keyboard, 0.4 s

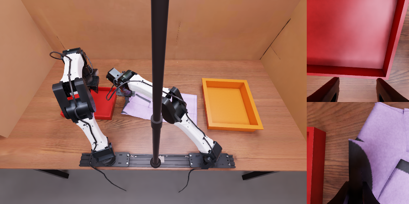R -158 755 558, -13 90 41, 99 14 0, 11. L -326 683 517, 1 100 0, 100 -1 -1, 38. Camera 845, 0 84 55, 100 0 0

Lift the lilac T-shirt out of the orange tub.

R> x11 L> x1
